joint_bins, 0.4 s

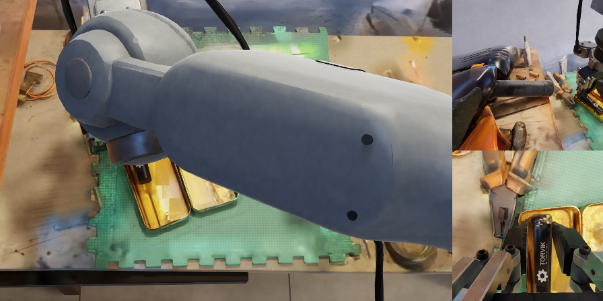R joints 12 86 -83 56 135 -29 41, 592 69 22, 26 7 -96, 26 -97 0, 25. L joints 102 -64 -28 -127 -19 6 -9, 419 224 221, 96 -11 -27, -12 -99 -2, 100. Camera 297 1 705, 36 -6 -93, -2 -100 6

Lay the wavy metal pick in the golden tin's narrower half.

134 124 131 137 133 127 135 61 128 128 128 128 128 128 128 255
